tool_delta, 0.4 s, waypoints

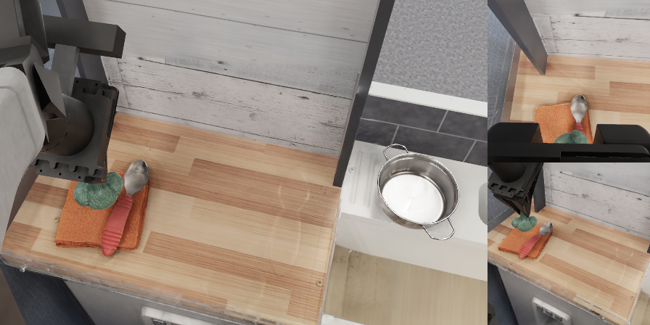R -170 508 334, 10 85 51, 98 0 -19, 14. Camera 603, 0 82 57, 100 0 0

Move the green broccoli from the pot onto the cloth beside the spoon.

R491466529505502493486
